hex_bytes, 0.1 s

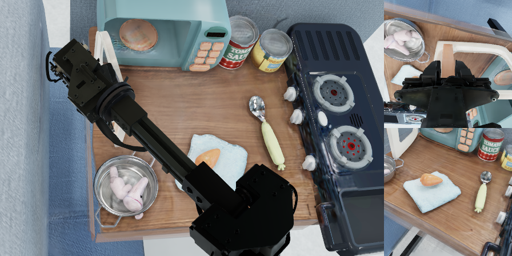R 16 624 331, 29 95 13, -37 -1 93, 21. Camera 740, 21 87 44, 97 -23 0

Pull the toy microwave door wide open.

8058017FE804801809FFF
